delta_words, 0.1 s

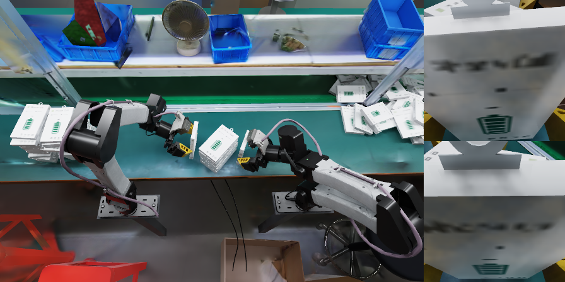R 132 757 369, -81 48 33, 37 -2 93, 77. L -60 763 406, 88 43 -21, -18 -11 -98, 78. Camera 843, 2 88 47, 100 -2 0

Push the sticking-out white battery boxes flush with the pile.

R left 14 up 2 near 5 tipnear 1 cw 15 tipleft 1 close 17 L right 28 up 11 away 23 tipaway 8 cw 16 tipright 6 close 18
